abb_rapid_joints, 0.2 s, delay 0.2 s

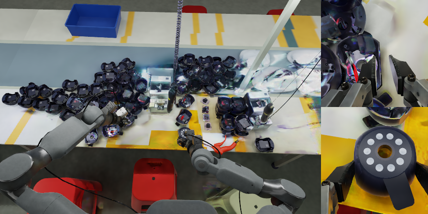R joints -18 43 -38 120 100 -26 67, 499 -91 45, 63 12 -77, 17 -98 -1, 75. L joints -41 -31 93 -90 -75 32 24, 569 239 75, 32 -38 -87, -75 -66 1, 18. Camera 64 43 1148, 49 1 -87, 3 -100 0
T_ROB_R: MoveAbsJ [-18.0,43.1,-38.2,120.0,100.4,-26.0,67.1], vmax, fine, tool0;
T_ROB_R: g_MoveTo 75.5;
T_ROB_L: MoveAbsJ [-41.0,-31.0,92.6,-89.7,-75.4,32.3,24.4], vmax, fine, tool0;
T_ROB_L: g_MoveTo 17.7;

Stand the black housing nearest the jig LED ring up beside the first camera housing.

T_ROB_R: MoveAbsJ [-17.9,43.0,-38.3,119.8,100.3,-25.9,67.0], vmax, fine, tool0;
T_ROB_R: g_MoveTo 61.8;
T_ROB_L: MoveAbsJ [-41.1,-31.1,92.7,-89.6,-75.6,32.1,24.3], vmax, fine, tool0;
T_ROB_L: g_MoveTo 17.6;
